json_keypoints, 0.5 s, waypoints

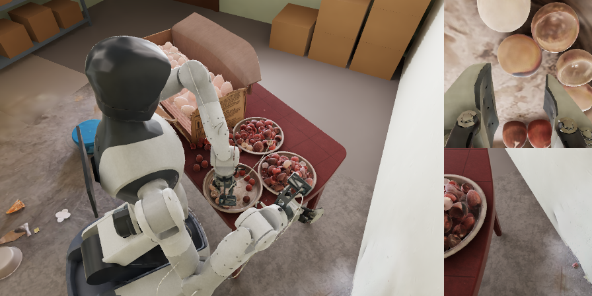R 458 -344 288, 93 25 -27, 26 -97 -3, 126. L 279 -72 42, 0 0 -100, -92 38 0, 33. Camera 3 -717 1123, 25 61 -75, 93 -38 0
{"right": {"points": [347.0, -374.5, 320.3, 439.4, -273.4, 289.5, 477.1, -414.6, 285.7]}, "left": {"points": [278.8, -71.9, 161.7, 254.4, -61.7, 41.6, 303.8, -82.0, 41.7]}}

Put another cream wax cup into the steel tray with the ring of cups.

{"left": {"points": [306.5, -29.5, 211.7, 282.9, -19.1, 91.5, 331.8, -39.5, 91.8]}}
